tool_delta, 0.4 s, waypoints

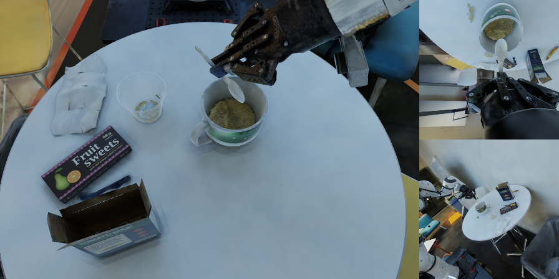R 18 352 304, -73 69 4, -3 3 -100, 11. Camera 541, 0 89 46, 100 0 0

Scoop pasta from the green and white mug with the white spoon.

R502499510502492501489
